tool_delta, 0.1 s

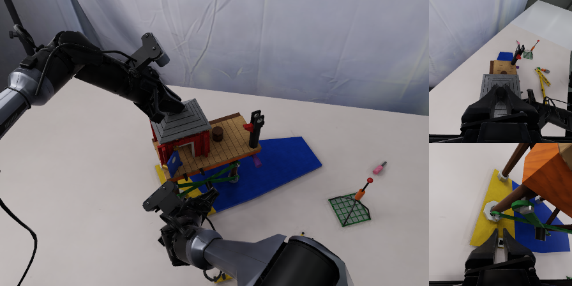R -55 709 354, 1 76 65, 73 -45 52, 9. L -79 478 470, 69 70 20, 37 -9 -92, 16. Camera 734, 0 79 61, 100 0 0

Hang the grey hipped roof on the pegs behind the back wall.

R495499504500498500499 L498501500500499500484
